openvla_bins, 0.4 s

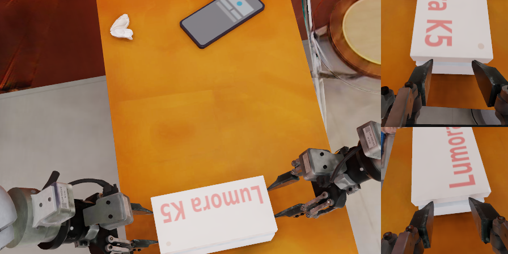R 140 122 875, -67 42 61, -19 -89 40, 44. L -65 161 856, 67 17 73, 21 89 -40, 47. Camera 925, 0 -41 -91

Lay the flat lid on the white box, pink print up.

131 130 135 128 128 128 128 124 131 135 128 128 128 138
